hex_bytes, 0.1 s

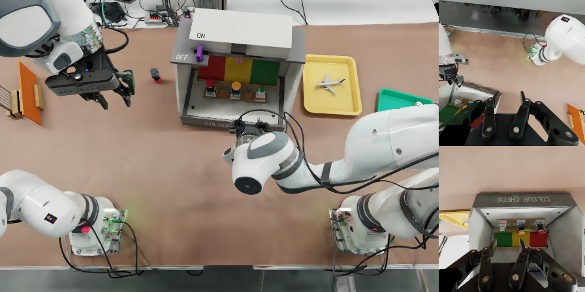R 100 801 402, 11 56 82, -99 2 12, 56. L -274 550 323, 2 98 -18, -99 0 -15, 52. Camera 1042, -1 94 35, 100 1 0

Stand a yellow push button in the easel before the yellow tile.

80080080080080080055380080080080080080062B
